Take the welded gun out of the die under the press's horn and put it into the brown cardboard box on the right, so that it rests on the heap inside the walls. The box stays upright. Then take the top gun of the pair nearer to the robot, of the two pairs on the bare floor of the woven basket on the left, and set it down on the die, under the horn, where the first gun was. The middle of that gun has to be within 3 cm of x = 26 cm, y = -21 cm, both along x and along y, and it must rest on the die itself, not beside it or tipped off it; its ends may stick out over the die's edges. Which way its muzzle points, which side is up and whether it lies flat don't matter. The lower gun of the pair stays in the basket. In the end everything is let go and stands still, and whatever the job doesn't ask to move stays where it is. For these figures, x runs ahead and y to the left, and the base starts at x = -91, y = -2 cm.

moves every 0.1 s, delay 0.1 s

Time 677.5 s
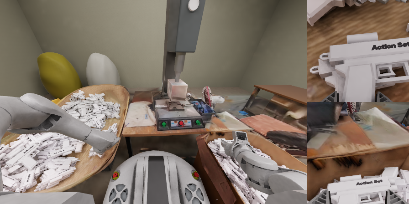C530 R619624347546553571589476460064e576596209 L396677367451581533552498585042e412535315 E500530

L502459507500510500490
L505452512501510499490
L508450514502510499490
L513446517502511500490
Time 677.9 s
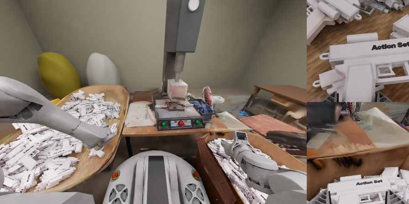C530 R619624347546553571589476460064e576596209 L397662368456581538563499577042e406522312 E500530

L516442518502512500490
L521441521503513500490
L524441521503513500490e498452484
L531448522503514501490e504458488
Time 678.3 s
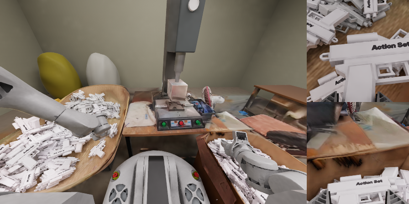C530 R619624347546553571589476460064e576596209 L405640374464581547577498564042e403503306 E500530

L539452525503515501490
L537466519502514501490
L533476516502511501490
L532481515502510501490
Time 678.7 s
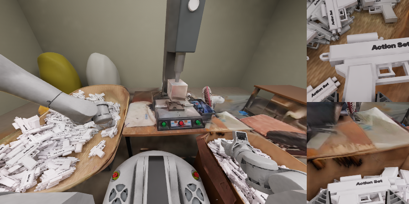C530 R619624347546553571589476460064e576596209 L420626381473579555587497549042e405492304 E500530

L520488510502507501490
L522490509502507501490
L530490511502509500490
L535490513502510500490
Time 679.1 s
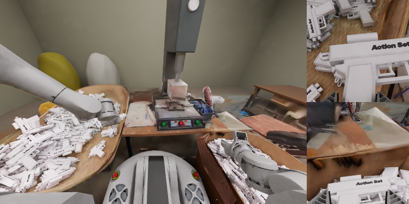C530 R619624347546553571589476460064e576596209 L431621386478577560592496539042e409489305 E500530

L522494508501507501490e515491506
L522495508501507501490e517491506
L528491511502508501490
L533490514502509501490
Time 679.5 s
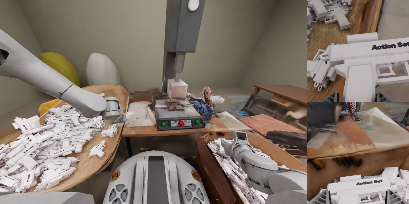C530 R619624347546553571589476460064e576596209 L440619389484576562595496530042e414487307 E500530

L520495508501506501490
L520496508501506501490
L529494512501508501490
L534493514502510501490
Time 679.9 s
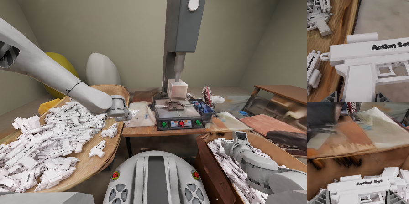C530 R619624347546553571589476460064e576596209 L451617393490575565598496520042e418485309 E500530

L521496508501506501490
L521496509501506500490
L528495512502508500490
L533495514502509501490e520496506
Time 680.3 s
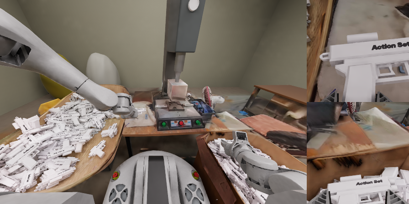C530 R619624347546553571589476460064e576596209 L462615397497574567599496510042e423485311 E500530

L522497509501506501490e517496504
L521497509501506501490
L528496513502507500490
L533496515502509500490
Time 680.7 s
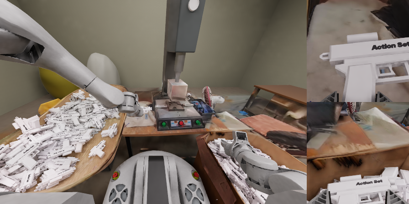C530 R619624347546553571589476460064e576596209 L473613401503573569600496500042e429484313 E500530

L521498510501506501490
L521498510501506501490
L529497513502507500490
L533497516502508500490
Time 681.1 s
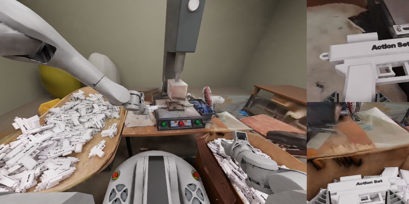C530 R619624347546553571589476460064e576596209 L484612406510571569599496490042e433485315 E500530

L521499510501506501490e504507505
L521499510502506501490e503508505
L525500514502506500490
L532500516502508500490
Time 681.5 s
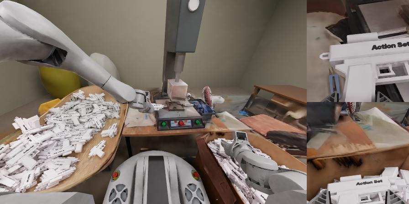C530 R619624347546553571589476460064e576596209 L497611411517569570598495480042e437488317 E500530

L521500511501506500490
L521500511501505500490
L528499515502507500490
L533500516503508500490
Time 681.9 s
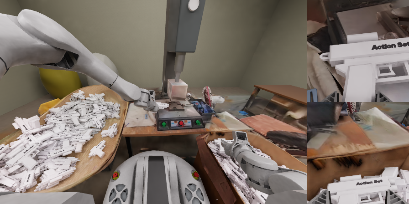C530 R619624347546553571589476460064e576596209 L506611416523568569596495473042e441490319 E500530

L520501510502505501490e506511505
L521501510501506501490e505511505
L524502515501506500490
L530501516502507500490
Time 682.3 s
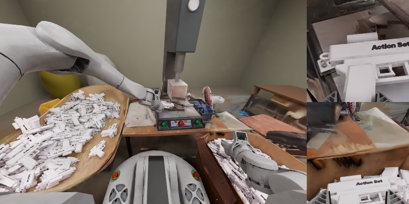C530 R619624347546553571589476460064e576596209 L517611421530567568593496464042e446494321 E500530

L521502510502505500490
L518501509501505500490
L519500510501505500490
L518499510502504501490
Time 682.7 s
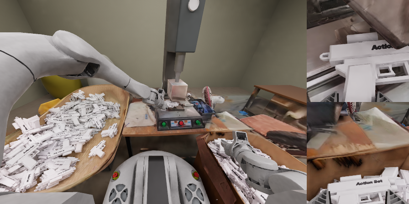C530 R619624347546553571589476460064e576596209 L527611425535565567590495457042e451498322 E500530

L515500507501504501490
L512500506501504500490e503508502
L506499505e499507502
L503502504
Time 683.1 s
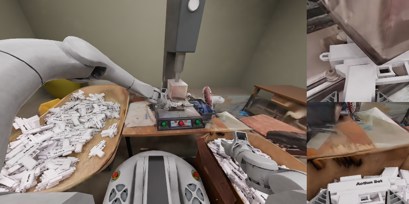C530 R619624347546553571589476460064e576596209 L533611428539564566588496452042e454500323 E500530

L503500505501501501490
L505500504
L504499503
L504499503500502500490
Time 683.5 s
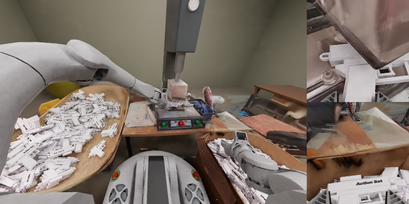C530 R619624347546553571589476460064e576596209 L535611429539564566587496451042e455502323 E500530

L505499503
L504499504
L503500502
hold
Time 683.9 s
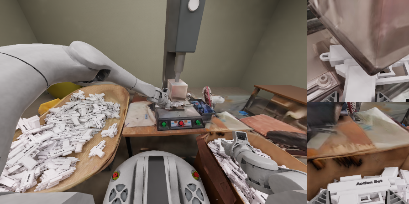C530 R619624347546553571589476460064e576596209 L537611430541564565587496450042e457502323 E500530

hold
L499499502
L499499502
hold
